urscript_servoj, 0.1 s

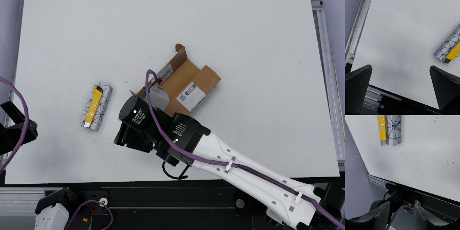R joints 58 104 89 -40 -11 77, 188 128 162, 15 57 -80, -20 -78 -59, 35. L joints 25 53 57 -54 3 3, 210 404 190, 61 27 -75, 40 -92 0, 92. Camera 144 0 749, 19 0 -98, 0 -100 0
servoj([1.0201, 1.8235, 1.5575, -0.6917, -0.1941, 1.3382]) # right
rq_move(160) # right
servoj([0.4388, 0.9314, 0.9909, -0.9345, 0.0487, 0.0462]) # left
rq_move(9) # left

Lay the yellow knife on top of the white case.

servoj([1.0321, 1.8026, 1.5339, -0.6366, -0.2025, 1.3736]) # right
rq_move(8) # left
